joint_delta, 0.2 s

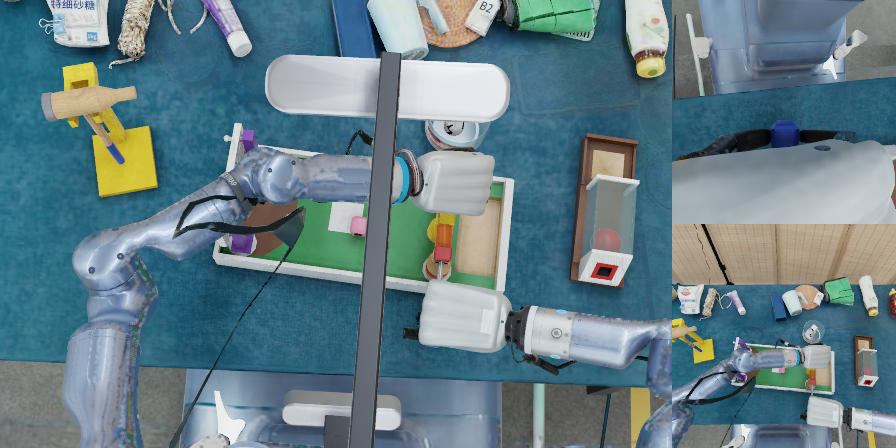R joints 51 -60 -13 -104 -126 62 -11, 209 -115 135, -16 20 -97, 8 98 19, 25, tips -6 97 114, -22 116 144, -25 79 89, -39 79 74, -58 82 68. L joints -68 -108 -66 -62 64 -32 99, 419 -131 136, 18 -2 -98, -8 -100 1, 20, tips 3 97 118, 24 115 143, 24 77 86, 39 75 74, 56 75 66. Camera 32 7 1244, 28 2 -96, 6 -100 0

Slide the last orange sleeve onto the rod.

R500500500500500500500475t500500501i500499500m500500500 L502513536467522544429480t500500500i500500500
